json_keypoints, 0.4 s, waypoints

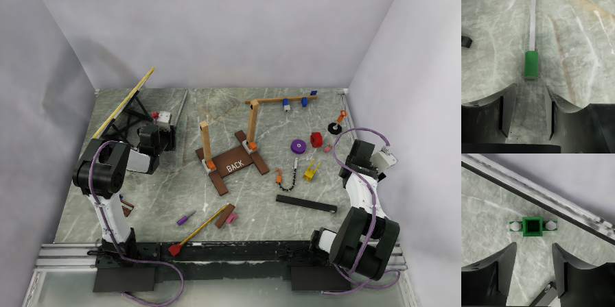R 235 -471 85, 33 -63 -70, -89 -46 0, 50. L 459 218 32, 89 -18 -42, -19 -98 1, 39. Camera -180 -11 963, 51 -2 -86, -1 -100 1
{"right": {"points": [196.1, -395.4, 169.7, 266.2, -455.1, 85.2, 204.5, -487.3, 85.5]}, "left": {"points": [351.9, 239.4, 82.0, 453.1, 188.9, 32.3, 464.6, 247.0, 31.8]}}

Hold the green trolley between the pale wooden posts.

{"right": {"points": [209.7, -419.0, 143.0, 281.5, -476.5, 58.4, 219.9, -510.2, 58.2]}, "left": {"points": [383.7, 233.5, 66.6, 485.1, 183.4, 16.3, 496.4, 242.8, 16.2]}}
